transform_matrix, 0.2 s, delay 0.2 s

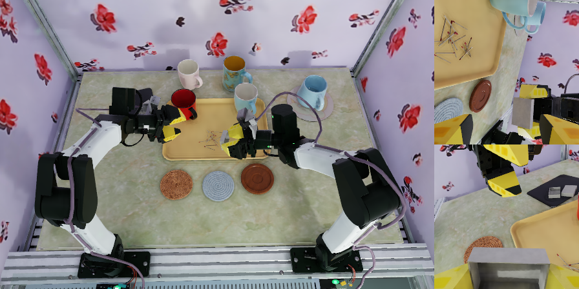R 320 -26 164, 16 95 -25, 95 -22 -24, 50. L 371 117 173, 24 -88 -41, 21 -37 90, 53. Camera -158 16 955, 51 -1 -86, -2 -100 0
right matrix: 0.284 0.945 0.160 0.320 0.201 -0.222 0.954 -0.026 0.937 -0.238 -0.254 0.164; gripper: 0.050
left matrix: 0.948 0.212 0.236 0.371 0.302 -0.370 -0.879 0.117 -0.099 0.904 -0.415 0.173; gripper: 0.053

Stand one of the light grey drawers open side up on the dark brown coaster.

right matrix: 0.130 0.991 0.026 0.296 0.540 -0.093 0.837 -0.055 0.832 -0.094 -0.547 0.131; gripper: 0.047
left matrix: 0.990 0.021 0.141 0.394 0.122 -0.643 -0.757 0.162 0.075 0.766 -0.638 0.138; gripper: 0.059
